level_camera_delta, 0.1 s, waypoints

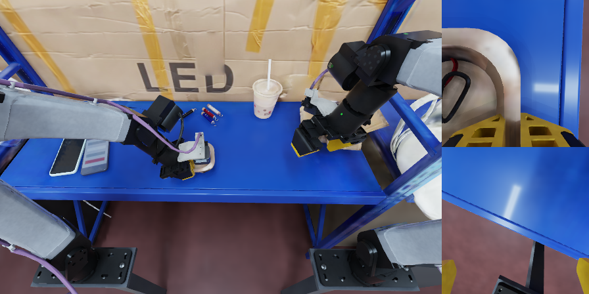R 217 396 310, -25 97 2, 91 23 33, 92. L -93 512 325, 47 88 5, 5 3 -100, 5. Camera 542, -1 78 63, 100 2 0

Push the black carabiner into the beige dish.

R501498501501500499501 L504511477491507498495
